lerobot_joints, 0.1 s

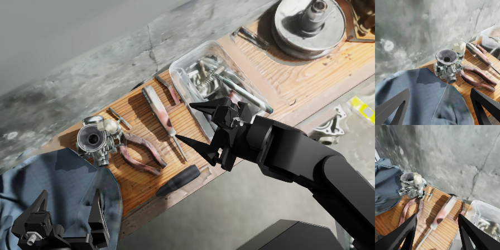R joints -13 7 13 -90 -14 21 32, 510 -71 119, 79 52 -34, 55 -84 1, 56. L joints 13 -16 -6 89 22 -26 -38, 514 160 106, 76 -47 -45, -53 -85 -1, 84. Camera 391 10 691, 20 -13 -97, -55 -84 0
{"right_j1.pos": -13.2, "right_j2.pos": 7.0, "right_j3.pos": 12.8, "right_j4.pos": -90.4, "right_j5.pos": -13.8, "right_j6.pos": 20.5, "right_j7.pos": 31.9, "right_grip.pos": 56, "left_j1.pos": 13.5, "left_j2.pos": -15.7, "left_j3.pos": -5.7, "left_j4.pos": 88.8, "left_j5.pos": 21.7, "left_j6.pos": -25.9, "left_j7.pos": -38.3, "left_grip.pos": 84}

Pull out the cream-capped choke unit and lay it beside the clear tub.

{"right_j1.pos": -18.1, "right_j2.pos": 6.8, "right_j3.pos": 15.4, "right_j4.pos": -83.6, "right_j5.pos": -15.1, "right_j6.pos": 25.0, "right_j7.pos": 30.4, "right_grip.pos": 47, "left_j1.pos": 18.1, "left_j2.pos": -17.2, "left_j3.pos": -7.7, "left_j4.pos": 83.1, "left_j5.pos": 23.5, "left_j6.pos": -30.4, "left_j7.pos": -38.7, "left_grip.pos": 83}
